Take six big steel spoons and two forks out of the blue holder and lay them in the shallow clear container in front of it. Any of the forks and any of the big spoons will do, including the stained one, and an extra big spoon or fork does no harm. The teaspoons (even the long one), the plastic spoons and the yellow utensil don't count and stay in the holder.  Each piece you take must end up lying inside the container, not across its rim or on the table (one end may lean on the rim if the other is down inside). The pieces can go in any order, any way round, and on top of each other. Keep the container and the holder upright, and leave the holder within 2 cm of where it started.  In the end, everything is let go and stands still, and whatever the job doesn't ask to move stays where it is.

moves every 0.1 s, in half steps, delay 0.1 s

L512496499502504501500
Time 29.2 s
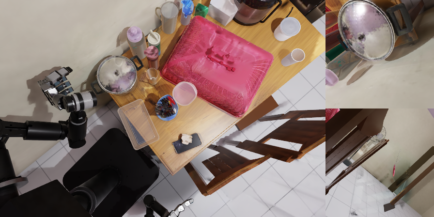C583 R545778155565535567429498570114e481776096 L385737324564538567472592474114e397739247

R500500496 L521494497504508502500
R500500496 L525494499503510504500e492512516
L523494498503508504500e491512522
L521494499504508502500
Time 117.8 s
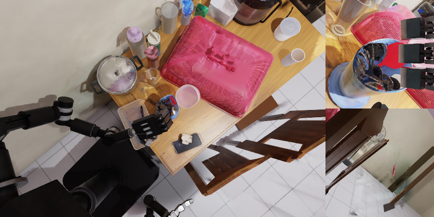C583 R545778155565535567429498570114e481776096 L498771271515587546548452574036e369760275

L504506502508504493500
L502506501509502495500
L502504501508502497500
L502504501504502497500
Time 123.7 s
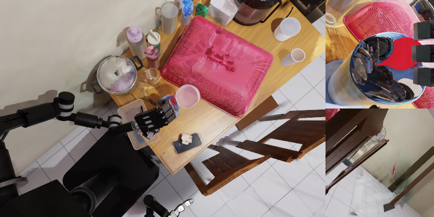C583 R545778155565535567429498570114e481776096 L502781279525586544548450572063e372755281

L510484516501492503494
L509486513500494500496
L506492510500496500495
L505494507502496501500
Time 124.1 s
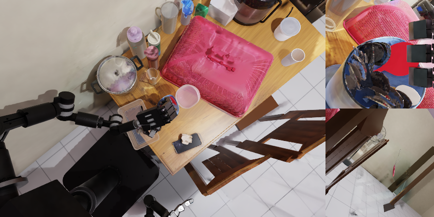C583 R545778155565535567429498570114e481776096 L504779282521587545546450573053e373755281

L505494507502496501500
L505496504
L498500504504494497494
L494502504506490496494
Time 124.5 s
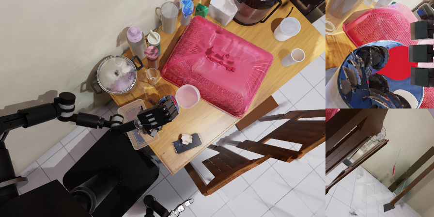C583 R545778155565535567429498570114e481776096 L505778284520586547544449574052e375754279

L493500501506492496500
L493500501505492498500
L495502502505492498500
hold
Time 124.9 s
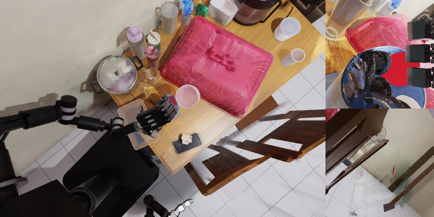C583 R545778155565535567429498570114e481776096 L503778284518583552538445574049e376755275

L497502501503496499495
L496502503503494499495
L497502501
L497502501503496499500
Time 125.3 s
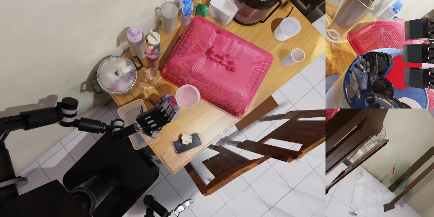C583 R545778155565535567429498570114e481776096 L503779285517582555535443574044e377755273

L496502503504494500500
L497500501
L497502501500498500495
L496504503499496502495
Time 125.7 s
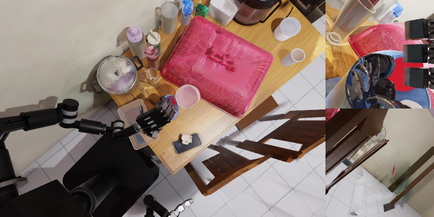C583 R545778155565535567429498570114e481776096 L502779285516581557533442574041e377755271

L498504504
L499504502501498503500
L499502502
hold
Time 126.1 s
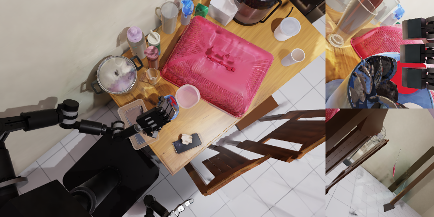C583 R545778155565535567429498570114e481776096 L502780286513581558532442574039e378755270

hold
hold
hold
L502504501496502507494
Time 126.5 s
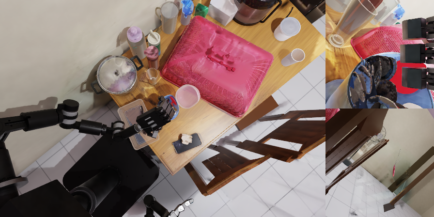C583 R545778155565535567429498570114e481776096 L502780286513581558532442574039e378755270

L503508504494502513494
L501506503495502511500
L502506501493504510495
L504506502490506511495
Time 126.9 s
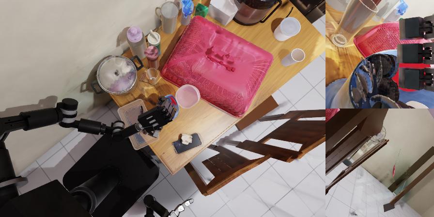C583 R545778155565535567429498570114e481776096 L502781286508584554538447576030e376756272

L504504502491506509500
L504506502492504507500
L502504501496502505500
L502504501496502505494
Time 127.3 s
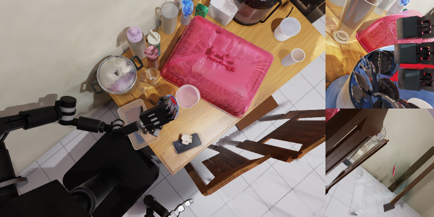C583 R545778155565535567429498570114e481776096 L503782286504587549544454577027e375756275

L502504501493502505494
L502504501491502505500
L502504501491502505500
L502504501491500505500
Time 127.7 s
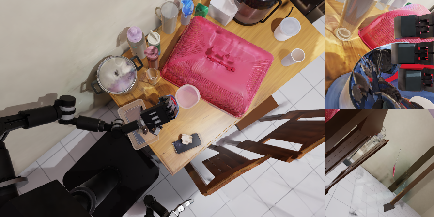C583 R545778155565535567429498570114e481776096 L503782286502589545547460579021e375756275

L502504501491500505500
L502504501494502504500
L503504499494502504500
L503504499492502503500
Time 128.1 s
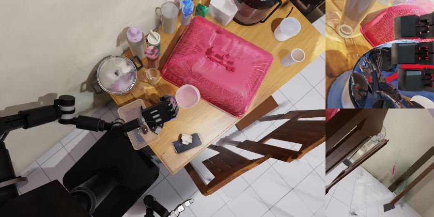C583 R545778155565535567429498570114e481776096 L504783287499592540548465580021e375756276

L503504499490502502500
L502504501491502505500
L500504500494502504500
hold
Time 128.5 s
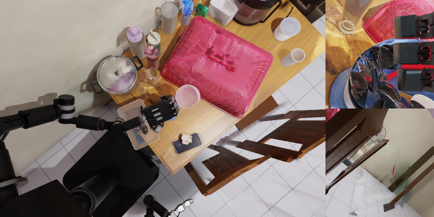C583 R545778155565535567429498570114e481776096 L504784287497594535550471582021e375755276

hold
hold
hold
L501506503487502505494
L503510508476504508494
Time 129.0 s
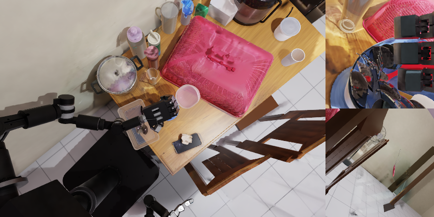C583 R545778155565535567429498570114e481776096 L504784287497595532551474582018e375755277

L505508504481504502486
L502506501490504497486
L504508502490506493500
L506508501486506489500
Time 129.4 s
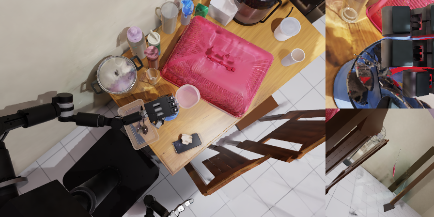C583 R545778155565535567429498570114e481776096 L505785287498598519554485583000e374755279

L503504504495502496500
hold
L497490496
L494478495
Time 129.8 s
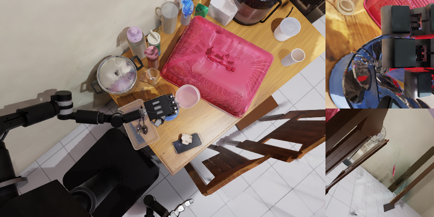C583 R545778155565535567429498570114e481776096 L506786287501599515555487583000e373755281

L490472488
L491464487
L488454483
L486446482
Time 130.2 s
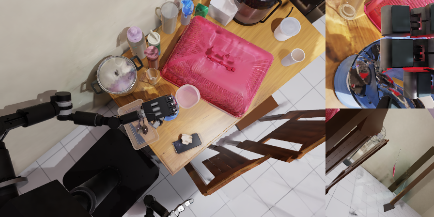C583 R545778155565535567429498570114e481776096 L504779285500599516555486582000e372756280

L484438479
L482434478
L493460488
L500492496
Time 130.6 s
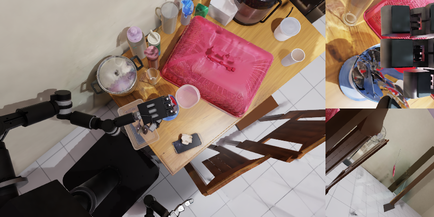C583 R545778155565535567429498570114e481776096 L500766282501599516555486583000e372755282

hold
hold
hold
L490462488
L480424477
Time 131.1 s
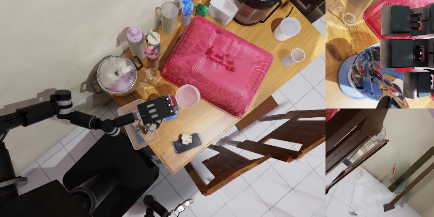C583 R545778155565535567429498570114e481776096 L500764281500599516555487583000e373754283

L478412472
L477412473
L475454483503502504500
L474492494505504507500
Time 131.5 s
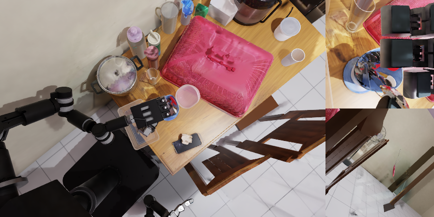C583 R545778155565535567429498570114e481776096 L495747276501599516555486582000e376750285

L472508498507504508500
L473506496509502509500
L475504497509502509500
L485502499505502504500
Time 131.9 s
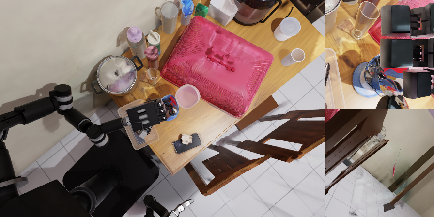C583 R545778155565535567429498570114e481776096 L489748275494597522558485580000e376749288

L485508499504502506500
L479514501507502508500
L478514500507502508500
L477514502507502508500
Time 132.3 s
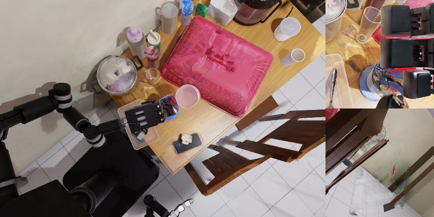C583 R545778155565535567429498570114e481776096 L485750275490596527560484579000e375748290

L477516502507502508500
L479514501507502508500
L482514500507504508500
L479516501507504508500
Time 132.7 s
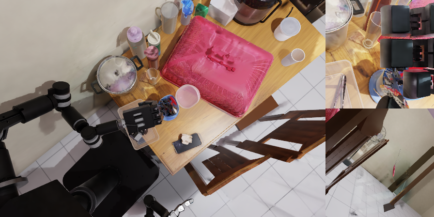C583 R545778155565535567429498570114e481776096 L480753275485593533562484576000e373748292

L479518501507502508500
L479518501509502509500e493508496
L478516500509502509500
L480516499505502507500
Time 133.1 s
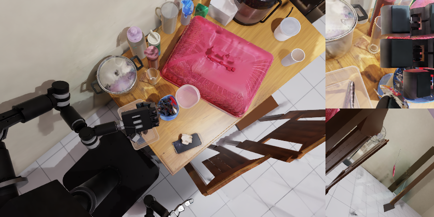C583 R545778155565535567429498570114e481776096 L476757276479590539565483574000e372748293

L484516501505502507500
L483520503507502508500
L481522502509504509500
L481520502509504509500
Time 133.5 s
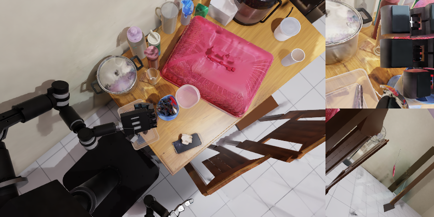C583 R545778155565535567429498570114e481776096 L472761276475586544567482572000e370749294

L482520500507502508500e493512492
L484518501507502508500e492514489
L484520501506502510500
L483522503507502508500
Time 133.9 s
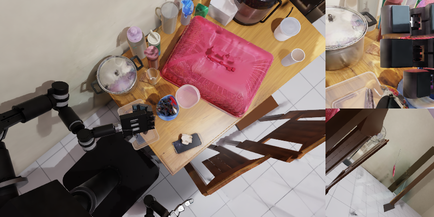C583 R545778155565535567429498570114e481776096 L468766277470581550570483569000e369751293

L483522503507502508500
L484522501507502508500
L483522503507502508500
L483522503507504508500
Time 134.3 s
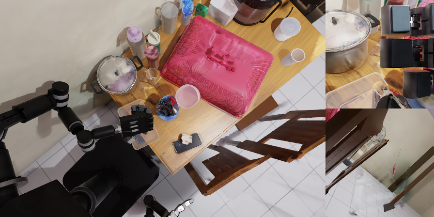C583 R545778155565535567429498570114e481776096 L465770276467577555572483567000e368751293

L486520502507502508500e488516488
L488524501505502507500e486520482
L487528498504502506500
L486524502506502505500
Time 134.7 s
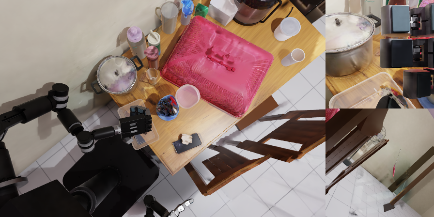C583 R545778155565535567429498570114e481776096 L462775277464572559574484565000e366754292

L488522503506502505500
L493526501
L496526500
L496528500504500502500e485518486
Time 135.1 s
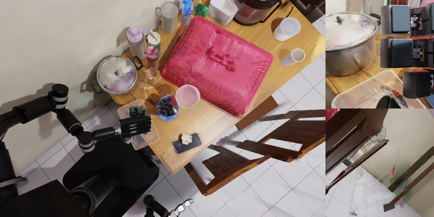C583 R545778155565535567429498570114e481776096 L459780277462569562575485564000e363755291

L497522501e487516485
L497522501
L500524500
L501526498
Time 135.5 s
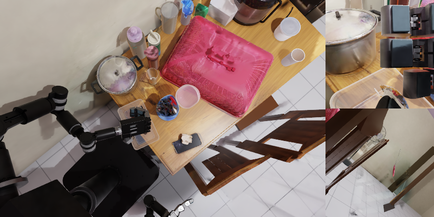C583 R545778155565535567429498570114e481776096 L459785277462568563576484563000e361758289

L499516502
L502512492
L505514480
L505514476
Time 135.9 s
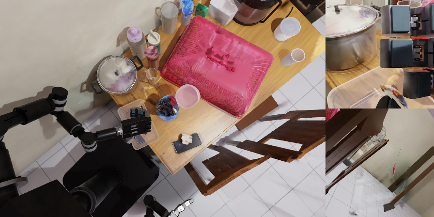C583 R545778155565535567429498570114e481776096 L459789277461568563575484564000e360759288

L503508484e496514476
L506510487498502499500e494512479
L512514484496504498500
L515514483496504498500
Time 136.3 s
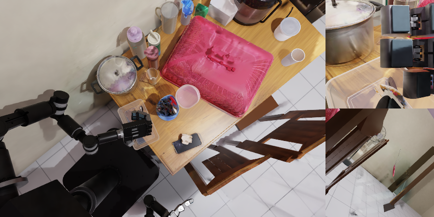C583 R545778155565535567429498570114e481776096 L460792272462568563576484563000e359761283

L515514483496502498500
L510510489
L508510488499502497500
L512516484497504496500
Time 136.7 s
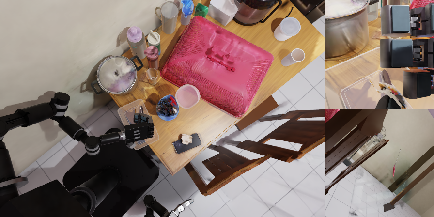C583 R545778155565535567429498570114e481776096 L463795269464570562577485562000e360762281

L512518484496504498500
L512518484496504498500
L512518484
L511520486497504496500
